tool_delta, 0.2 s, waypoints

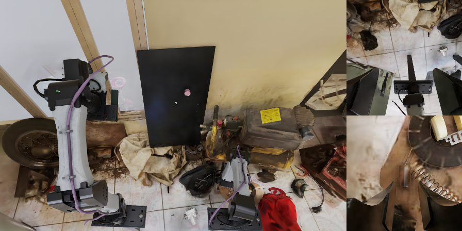R 392 1350 388, 68 71 18, 6 19 -98, 35. L -247 600 394, 3 88 48, 100 0 -5, 87. Camera 1379, 0 83 56, 100 0 0

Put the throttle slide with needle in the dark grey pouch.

R500494500502500501499 L500500500
